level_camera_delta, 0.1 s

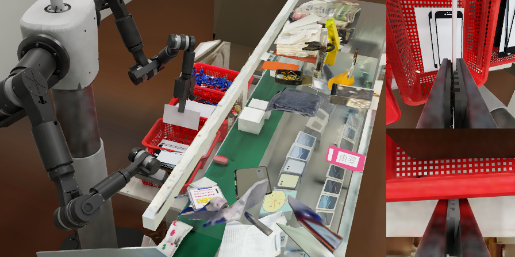R -143 1309 1378, 19 88 43, 91 0 -41, 0. L -49 1159 1674, -14 94 -31, -35 -34 -87, 1. Camera 1366, 0 60 80, 100 0 0

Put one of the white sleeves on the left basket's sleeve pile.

L534477547498499499499
